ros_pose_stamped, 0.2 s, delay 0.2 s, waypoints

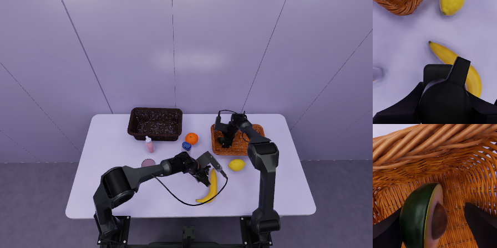R 454 -223 25, 3 13 -99, 97 -24 -1, 74. L 223 -74 128, 21 -32 -92, -83 -56 1, 33. Camera -135 17 1057, 56 -2 -83, 0 -100 2
right_pose: {position: {x: 0.4543, y: -0.2230, z: 0.0248}, orientation: {x: -0.785, y: -0.616, z: -0.052, w: 0.045}}
right_gripper: {position: 0.0739}
left_pose: {position: {x: 0.2233, y: -0.0740, z: 0.1285}, orientation: {x: 0.867, y: -0.458, z: 0.173, w: 0.094}}
left_gripper: {position: 0.0332}

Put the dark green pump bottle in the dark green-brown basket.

right_pose: {position: {x: 0.4536, y: -0.2223, z: 0.0256}, orientation: {x: -0.785, y: -0.616, z: -0.051, w: 0.042}}
right_gripper: {position: 0.0735}
left_pose: {position: {x: 0.2833, y: -0.0740, z: 0.1585}, orientation: {x: 0.898, y: -0.374, z: 0.209, w: 0.101}}
left_gripper: {position: 0.0000}
